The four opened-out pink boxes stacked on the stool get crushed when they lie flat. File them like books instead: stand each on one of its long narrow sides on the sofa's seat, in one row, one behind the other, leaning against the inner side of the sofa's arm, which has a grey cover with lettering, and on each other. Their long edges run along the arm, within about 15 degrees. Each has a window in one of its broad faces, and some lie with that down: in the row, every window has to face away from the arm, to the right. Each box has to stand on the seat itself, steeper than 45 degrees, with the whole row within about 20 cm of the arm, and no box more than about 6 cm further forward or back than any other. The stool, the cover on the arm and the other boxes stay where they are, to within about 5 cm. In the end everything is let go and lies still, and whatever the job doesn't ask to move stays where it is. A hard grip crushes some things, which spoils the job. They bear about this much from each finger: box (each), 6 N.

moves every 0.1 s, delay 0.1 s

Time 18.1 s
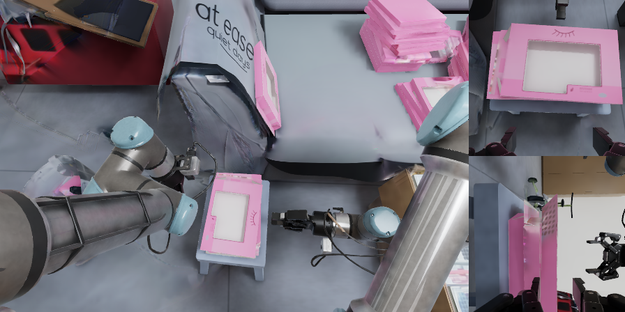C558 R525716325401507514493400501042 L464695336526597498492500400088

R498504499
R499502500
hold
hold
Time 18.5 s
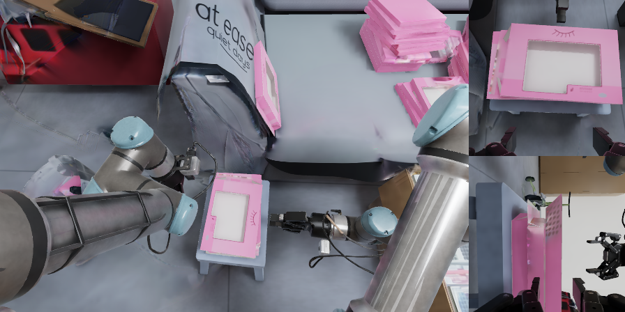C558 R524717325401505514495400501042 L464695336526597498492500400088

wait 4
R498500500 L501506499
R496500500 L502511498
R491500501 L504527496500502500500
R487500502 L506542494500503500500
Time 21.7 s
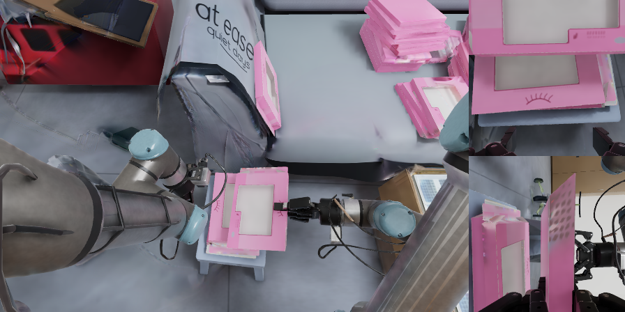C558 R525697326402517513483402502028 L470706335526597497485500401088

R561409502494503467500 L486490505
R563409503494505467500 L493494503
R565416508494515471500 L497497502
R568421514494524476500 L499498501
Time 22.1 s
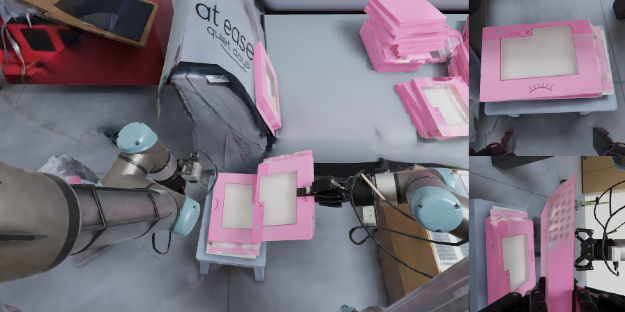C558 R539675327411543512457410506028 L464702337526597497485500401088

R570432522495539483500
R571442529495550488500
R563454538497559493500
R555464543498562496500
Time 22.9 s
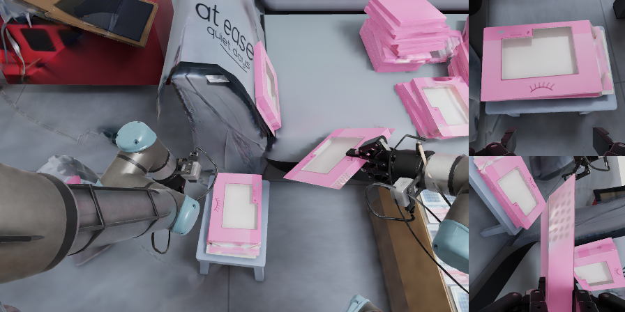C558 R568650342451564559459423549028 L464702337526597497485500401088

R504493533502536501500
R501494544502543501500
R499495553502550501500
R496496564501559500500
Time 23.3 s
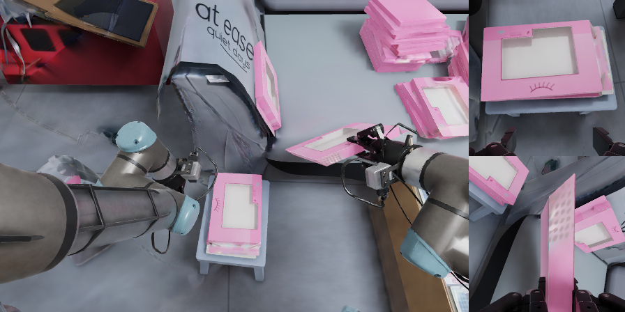C558 R570649351473565571477424560028 L464702337526597497485500401088

R494495573502565500500
R491494578502569500500
R488493581502570500500
R485493583501571500500
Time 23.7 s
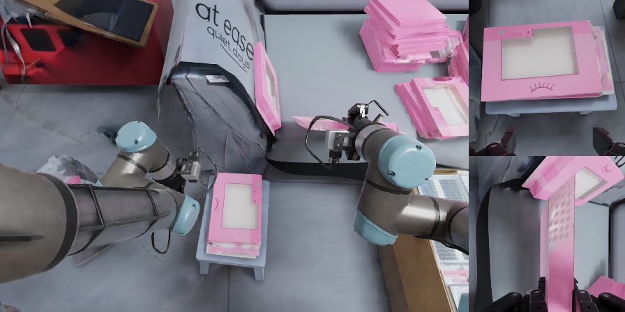C558 R569649368511566574509425566028 L464702337526597497485500401088

R482494583500570501500
R480496581499568501500
R478497579498566502500
R478499577497564504500
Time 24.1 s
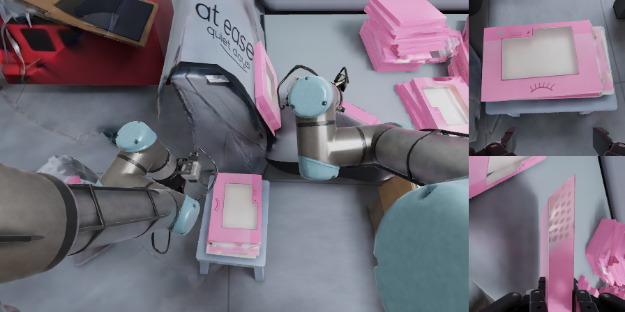C558 R566649386545568557542427554028 L464702337526597497485500401088

R478501576497563505500
R479502572497559506500
R480503568498557507500
R484502555499548505500
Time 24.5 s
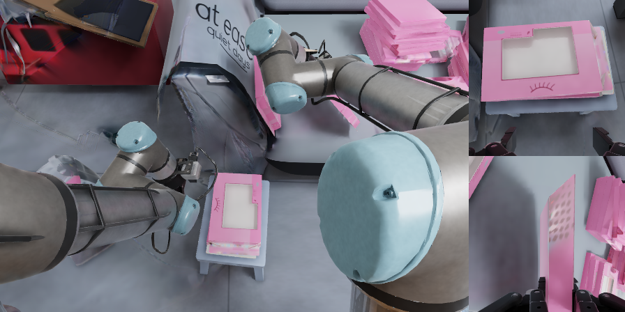C558 R561650405564572526567431527028 L464702337526597497485500401088

R487502543499539504500
R492501528500528503500
R496501515500517501500
R499500507500509501500
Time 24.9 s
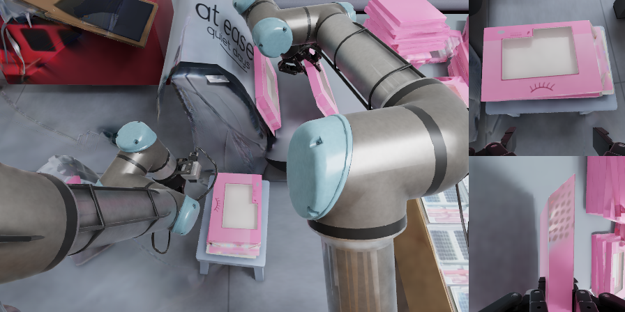C558 R557651417566575503575434504028 L464702337526597497485500401088

R500500503500505500500
hold
hold
hold
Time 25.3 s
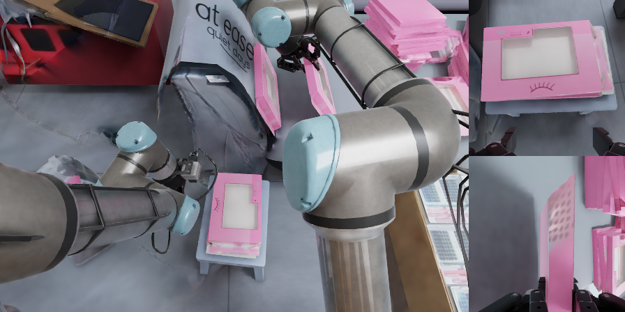C558 R556651418566575499575434499028 L464702337526597497485500401088

hold
hold
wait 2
R499502500500499501500
R498503500500499502500
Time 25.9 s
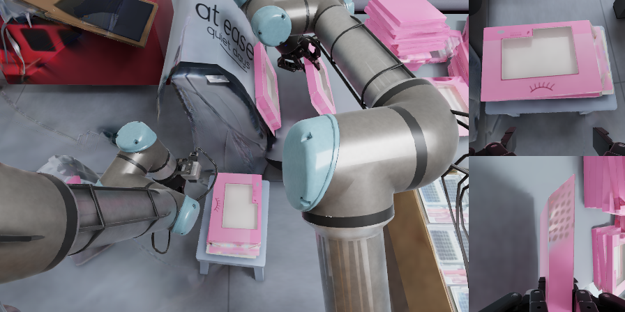C558 R557651418566575499575434499028 L464702337526597497485500401088

R494506500500499506500
R491508500500500508500
R492509500501500513500
R495509500501500517500
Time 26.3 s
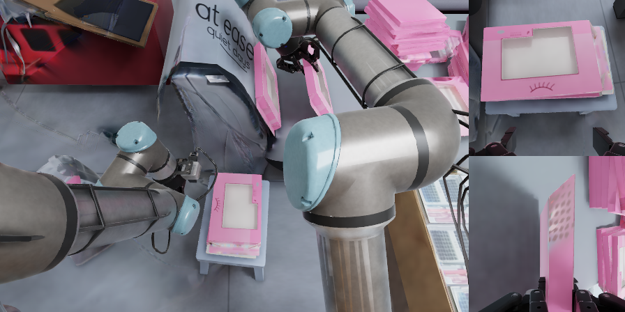C558 R556653418563578499578437499028 L464702337526597497485500401088

R503506500501500522500
R511502500501500526500
R520498500501500530500
R526494499501500533500
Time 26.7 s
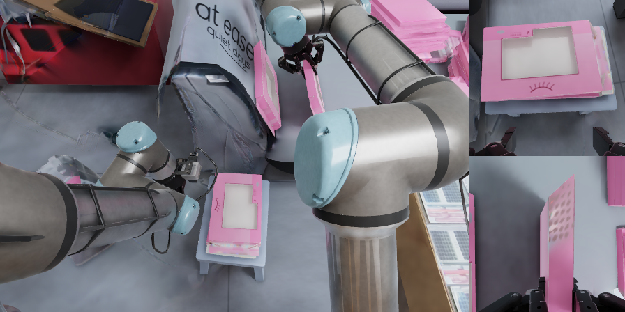C558 R556655418549587499587451499028 L464702337526597497485500401088

R530493499501500534500
R532492499501500535500
R530493500502500532500
R527493500502500529500
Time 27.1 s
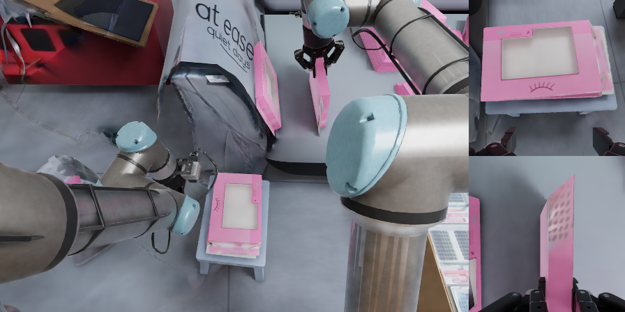C558 R563654418523597499597477498028 L464702337526597497485500401088

R520487500502500521514
R514481500501499515514
R510469500501499510514
R509459499500499507514
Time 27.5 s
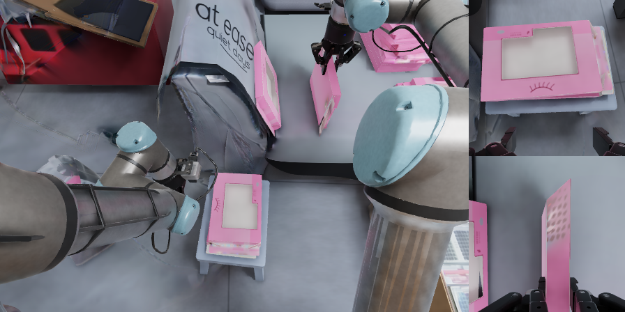C558 R569652418503600500600497498033 L464702337526597497485500401088

R519458500501500509500
R530462499501500511500
R541485499501500518460
R549507499501500523460
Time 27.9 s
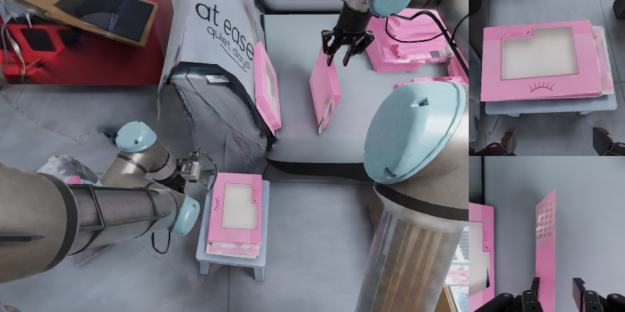C558 R573644418496600500600504499042 L464702337526597497485500401088

R541537499501500528460
R531562499501500532490
R514584499501500533471
R501595499501500534486
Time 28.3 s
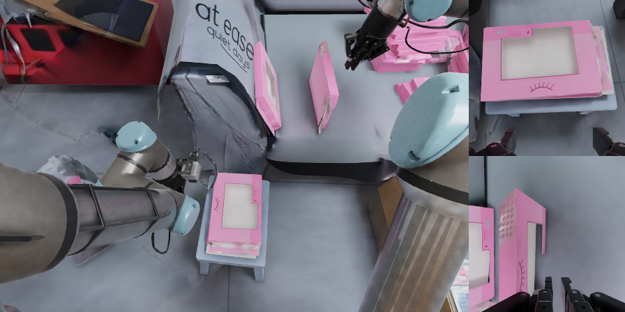C558 R583650418474597500597526499008 L464702337526597497485500401088

R490593499501500530500
R484588499501500527500
R482570500501500521500
R482554500500500515500
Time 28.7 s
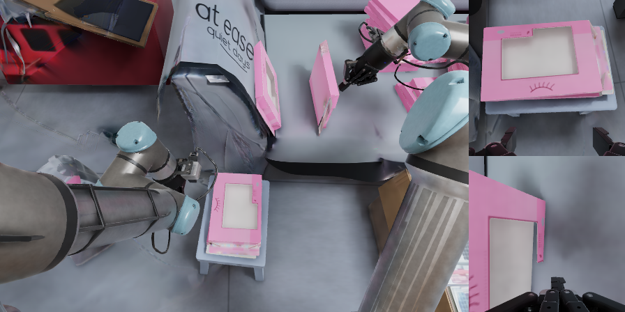C558 R582672418451587501587549499001 L464702337526597497485500401088

R486535500500500510500
R491521500500500506500
R495511500500500503500
R497506499
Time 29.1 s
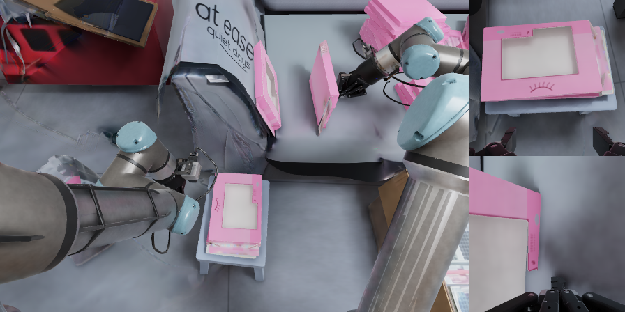C558 R579682418442582501582558499001 L464702337526597497485500401088

R498503499
R499502499
hold
hold
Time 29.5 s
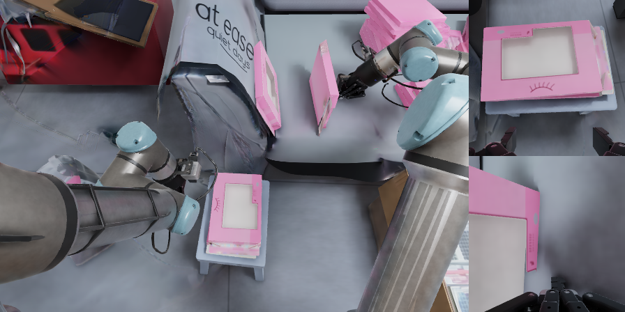C558 R578683418441581501581559499001 L464702337526597497485500401088

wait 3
R498499501
R496500501
R490500501
R484500501
R476500501
R471500501
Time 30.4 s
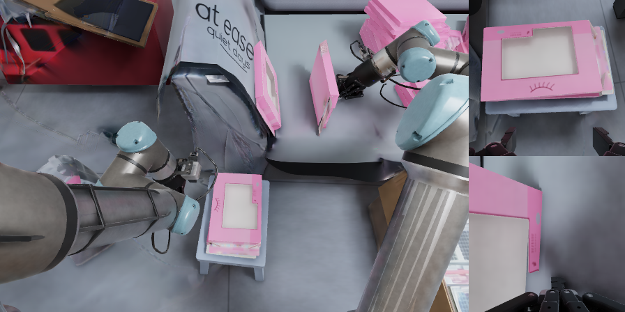C558 R576684418441581501581559499001 L464702337526597497485500401088

R465499501
R461498501
R458498501
R456498501
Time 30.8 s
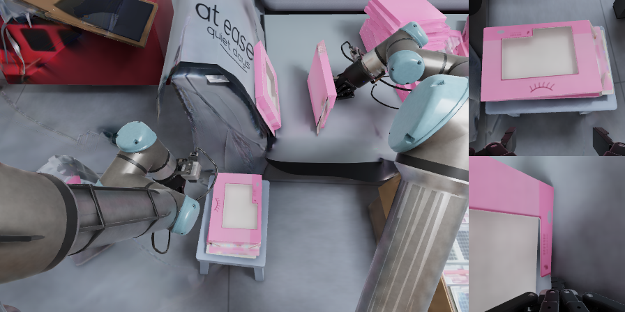C558 R569684418441581500581559499001 L464702337526597497485500401088

R455498502
R454497502
R454497502
R454497501
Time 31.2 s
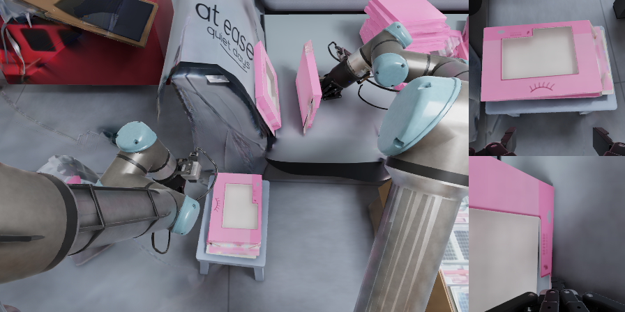C558 R558685418441581500581559499001 L464702337526597497485500401088

R458498501
R462498501
R471497501
R478497501
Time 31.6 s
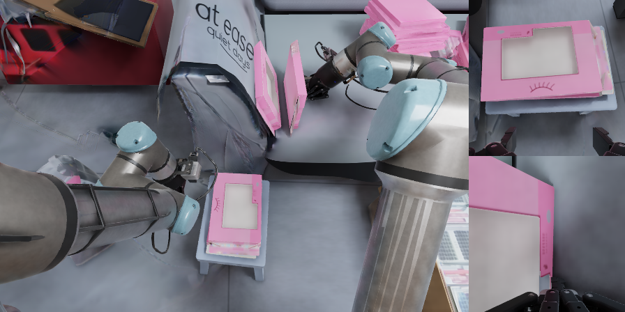C558 R548685418441581500581559499001 L464702337526597497485500401088

R487488501500500499500
R493479501500500497500
R498461501500500494500
R501445501500500491500
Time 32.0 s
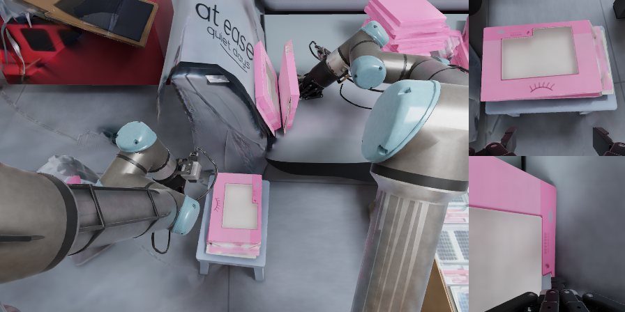C558 R544683418442581500581558499001 L464702337526597497485500401088

R497435501500500488500
R493430501500500486500
R483434501500500484500
R476440501500500483500
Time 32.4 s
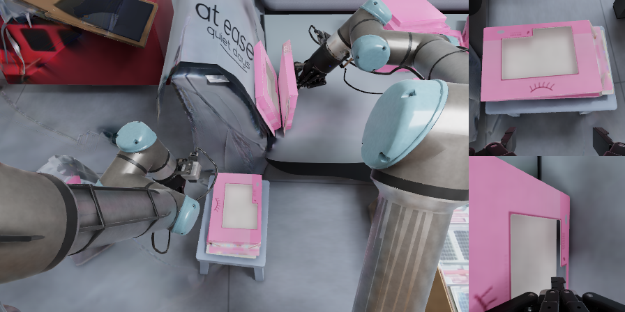C558 R544670418449586500586551499001 L464702337526597497485500401088

R474442501501500481500
R474442501501500478500
R486438501501500476500
R498434500500501475500
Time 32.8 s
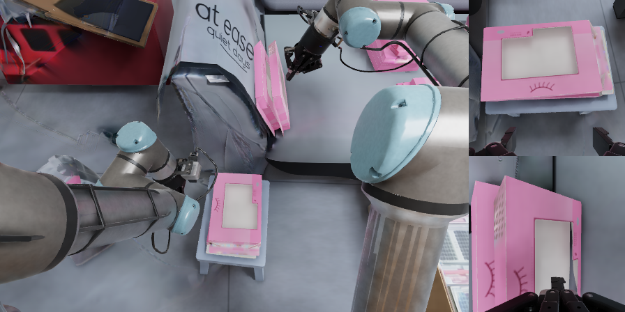C558 R538657418463593500593537499001 L464702337526597497485500401088

R511439500500501478540
R520445499500501482540
R521458499500500488540
R520470499501500492540
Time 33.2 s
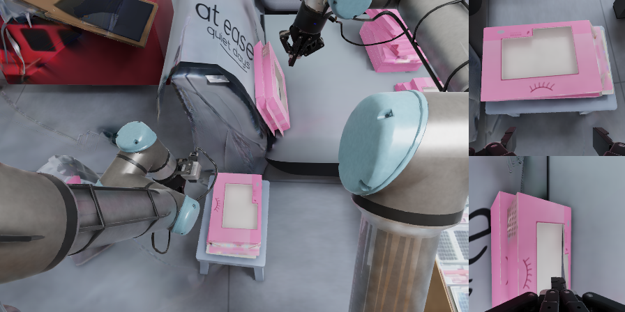C558 R539643418481598500598519498007 L464702337526597497485500401088

R514480500501500496529
R509488500501500498514
R506492500
R503494500
